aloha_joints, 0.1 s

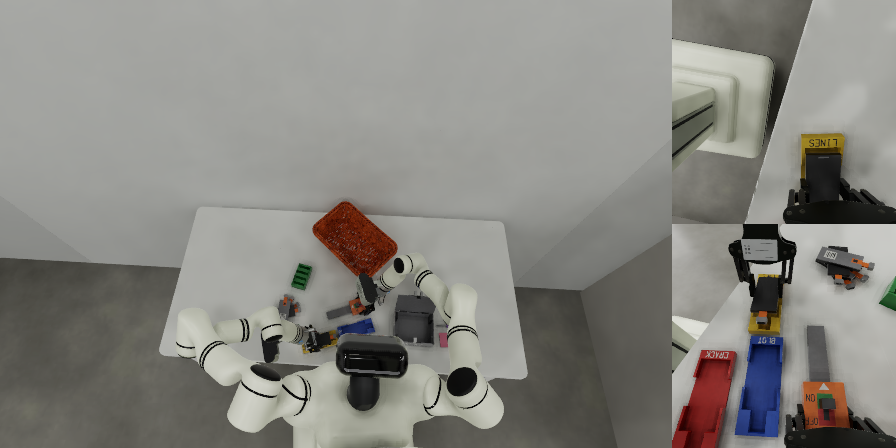R joints 65 106 -136 -39 94 62 -86, 344 -22 18, -12 40 -91, 96 28 0, 48. L joints -33 -77 159 107 -51 -39 -176, 215 131 33, 9 -34 -94, 97 26 0, 40. Camera -90 48 1405, 48 1 -87, 0 -100 -1
[-0.569, -1.338, 2.776, 1.869, -0.886, -0.681, -3.075, 0.65, 1.126, 1.855, -2.370, -0.673, 1.647, 1.090, -1.497, 0.78]

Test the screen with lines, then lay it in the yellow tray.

[-0.534, -1.358, 2.741, 1.856, -0.891, -0.705, -3.033, 0.47, 1.126, 1.855, -2.370, -0.673, 1.647, 1.090, -1.497, 0.59]
